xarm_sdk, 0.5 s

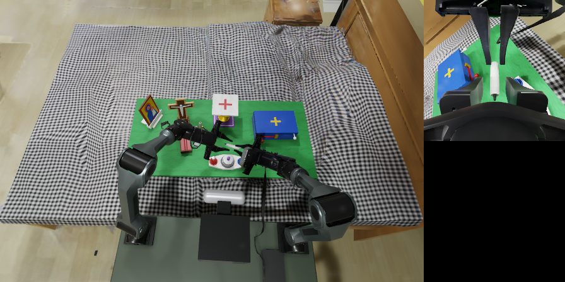R 322 -74 441, 53 69 -50, -82 27 -50, 12. L 336 -35 440, 2 -86 -50, -82 28 -50, 32. Camera -138 21 1347, 47 1 -88, 5 -100 2
right.set_servo_cartesian([321.7, -74.2, 441.1, -134.7, 45.0, -72.6])
right.set_gripper_position(118)
left.set_servo_cartesian([335.6, -35.3, 440.2, -135.1, -44.6, -143.5])
left.set_gripper_position(316)

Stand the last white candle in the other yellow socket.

right.set_servo_cartesian([321.8, -74.2, 441.1, -134.9, 45.0, -72.7])
right.set_gripper_position(47)
left.set_servo_cartesian([337.5, -35.4, 438.1, -135.6, -44.1, -143.0])
left.set_gripper_position(320)
